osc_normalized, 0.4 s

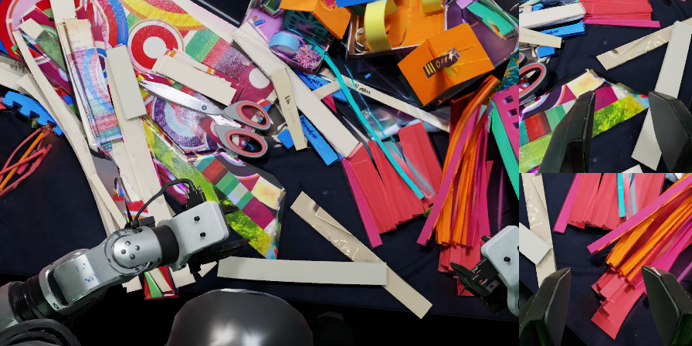R 205 -268 117, 45 46 -76, 69 -72 -2, 50. L 203 44 104, 36 -74 -57, -89 -45 2, 39. Camera 114 2 965, 19 2 -98, 13 -99 0

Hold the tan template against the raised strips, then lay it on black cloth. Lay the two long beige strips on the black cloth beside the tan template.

done
